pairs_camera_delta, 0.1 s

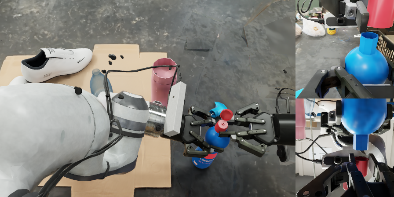R 187 73 628, -98 0 18, -9 87 -49, 27. L 198 108 694, 96 26 12, -17 86 -48, 63. Camera 855, 0 -49 -87

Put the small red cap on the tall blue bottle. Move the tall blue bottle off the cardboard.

R: position x=+0 y=+0 z=+0 rotation rx=-0.1 ry=+0.0 rz=+0.1 grip=-27 | L: position x=+0 y=+0 z=-3 rotation rx=-0.1 ry=+0.1 rz=-0.1 grip=-40
